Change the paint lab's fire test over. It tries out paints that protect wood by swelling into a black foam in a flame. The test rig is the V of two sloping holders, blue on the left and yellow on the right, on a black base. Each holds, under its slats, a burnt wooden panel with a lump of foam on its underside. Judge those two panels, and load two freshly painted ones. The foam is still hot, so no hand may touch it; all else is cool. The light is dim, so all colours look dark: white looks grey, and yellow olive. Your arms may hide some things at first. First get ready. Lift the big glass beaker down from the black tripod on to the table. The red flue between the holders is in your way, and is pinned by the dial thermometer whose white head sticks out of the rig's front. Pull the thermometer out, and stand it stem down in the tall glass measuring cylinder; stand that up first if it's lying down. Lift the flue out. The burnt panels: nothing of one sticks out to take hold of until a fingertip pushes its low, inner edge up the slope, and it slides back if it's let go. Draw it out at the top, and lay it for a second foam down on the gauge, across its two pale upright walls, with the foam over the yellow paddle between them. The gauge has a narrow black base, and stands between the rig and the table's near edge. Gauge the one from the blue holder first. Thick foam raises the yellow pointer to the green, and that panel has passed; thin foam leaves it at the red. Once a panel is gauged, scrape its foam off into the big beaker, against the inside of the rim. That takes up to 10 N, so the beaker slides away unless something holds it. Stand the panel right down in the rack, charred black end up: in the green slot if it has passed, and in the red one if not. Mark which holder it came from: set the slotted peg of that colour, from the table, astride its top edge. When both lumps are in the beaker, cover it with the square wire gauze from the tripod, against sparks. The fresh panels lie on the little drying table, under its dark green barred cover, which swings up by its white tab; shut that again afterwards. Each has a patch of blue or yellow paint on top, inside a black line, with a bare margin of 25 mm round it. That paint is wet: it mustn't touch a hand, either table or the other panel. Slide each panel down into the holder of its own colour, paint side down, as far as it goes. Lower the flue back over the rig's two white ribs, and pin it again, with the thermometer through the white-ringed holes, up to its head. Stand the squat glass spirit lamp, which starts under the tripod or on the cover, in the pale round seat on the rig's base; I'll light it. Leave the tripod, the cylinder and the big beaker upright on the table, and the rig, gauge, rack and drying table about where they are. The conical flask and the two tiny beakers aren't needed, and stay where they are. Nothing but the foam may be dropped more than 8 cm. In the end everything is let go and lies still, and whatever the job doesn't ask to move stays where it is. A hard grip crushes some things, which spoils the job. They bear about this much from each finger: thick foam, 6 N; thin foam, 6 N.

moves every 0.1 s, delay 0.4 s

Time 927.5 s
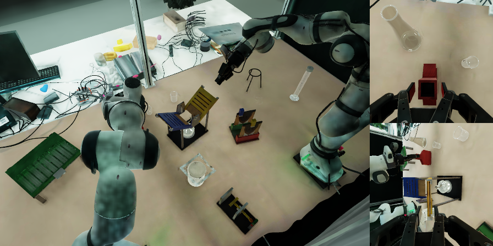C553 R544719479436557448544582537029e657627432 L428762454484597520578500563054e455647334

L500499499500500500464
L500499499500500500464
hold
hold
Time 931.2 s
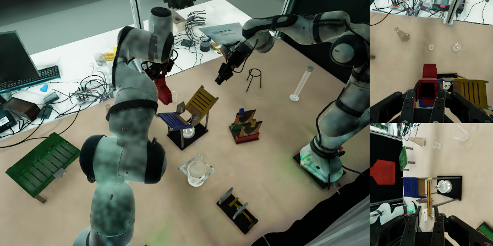C553 R544719479436557448544582537029e657627432 L474686449491598515579498561037e461637321

L544513499498496501490
L544518499498496501490
L540520499498496501490
L529517499498496501490
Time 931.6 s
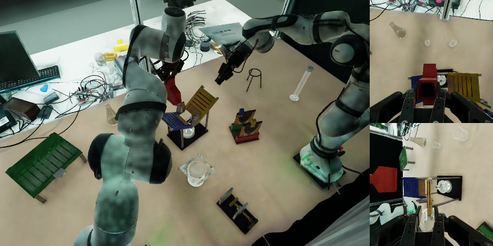C553 R544719479436557448544582537029e657627432 L485687449491599514579499561037e465639323

L519517500498496501490
L511516500499496501490
L508516501499496500490e500505505
L507515501500496500490e499503503
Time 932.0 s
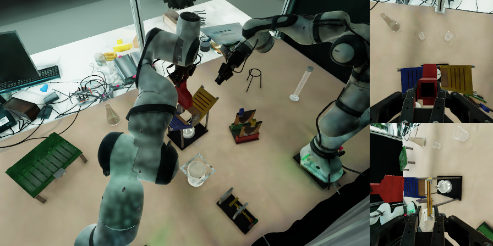C553 R544719479436557448544582537029e657627432 L498692448491599512579499561037e469643325

L505514502500497501490
L500512502501497502490
L499511502501497502490
L499511502502497502490
